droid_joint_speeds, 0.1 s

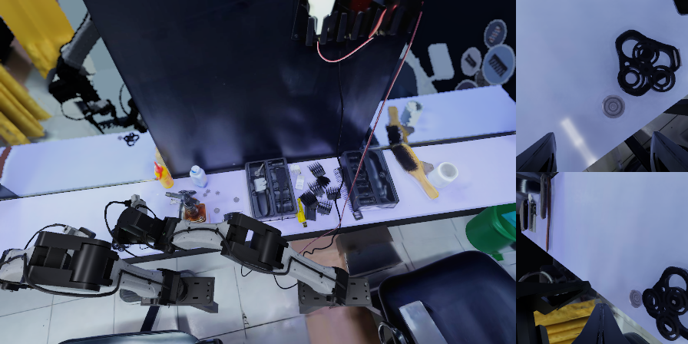R joints 75 138 102 7 -5 73, 153 415 87, 13 87 -48, 17 -49 -85, 0. L joints 86 104 65 -64 31 117, 103 488 52, 50 -22 -84, -44 -90 -3, 61. Camera -110 -19 984, 46 1 -89, 0 -100 -1

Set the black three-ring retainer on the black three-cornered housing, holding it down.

[0.00, -0.02, 0.03, 0.02, -0.01, 0.01, 1.00, 0.00, -0.01, -0.02, 0.01, 0.00, 0.00, 0.37]
